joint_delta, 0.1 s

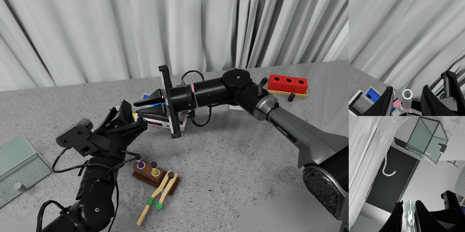R joints 19 114 -98 82 62 51, 385 76 200, 6 96 -26, -88 -7 -47, 9. L joints -43 72 -45 -58 -34 7, 359 120 233, 98 -18 0, -13 -74 66, 28. Camera 8 50 657, 60 -8 -80, -14 -99 0

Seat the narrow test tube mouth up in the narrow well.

R500500500500500500491 L496501503503486495500
